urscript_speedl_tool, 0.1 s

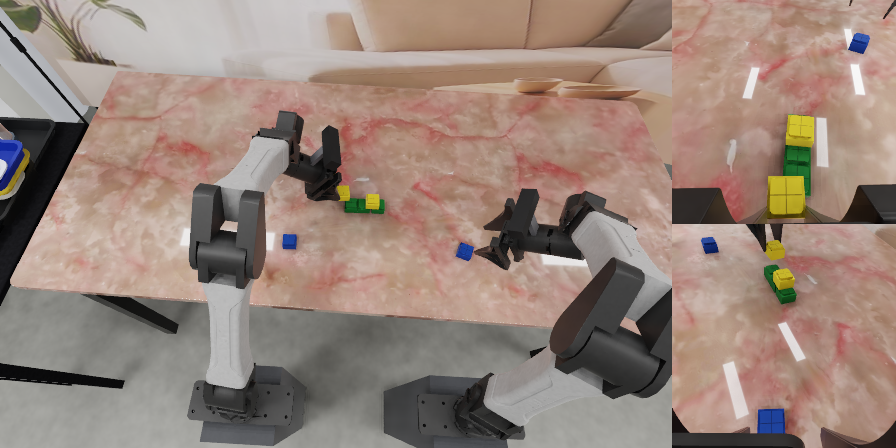R 336 714 332, -69 58 43, 45 -12 88, 63. L 4 733 469, 79 60 6, 7 0 -100, 29. Camera 787, 1 89 46, 100 -1 0

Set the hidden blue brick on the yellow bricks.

speedl(in_tool([-0.016, -0.002, -0.005, 0.00, 0.00, 0.06]), a=5) # right
rq_move(38) # right
speedl(in_tool([0.007, 0.000, 0.016, -0.04, 0.03, 0.05]), a=5) # left
rq_move(175) # left
